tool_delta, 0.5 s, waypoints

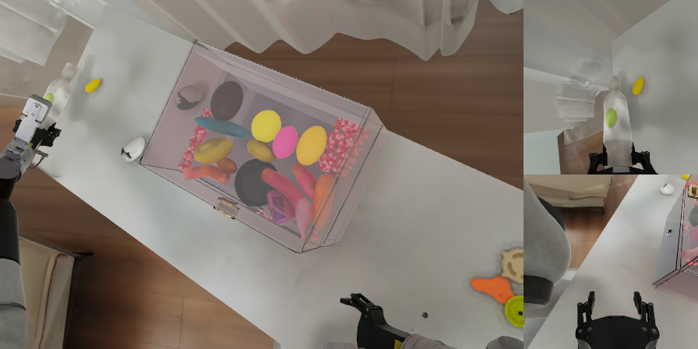R -138 725 -164, -77 63 9, 11 -1 99, 68. L -876 749 250, -33 67 67, 63 68 -37, 36. Camera 847, -37 92 12, 93 37 0

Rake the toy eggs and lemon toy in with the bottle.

R500500500500500500501 L491519517500501500464
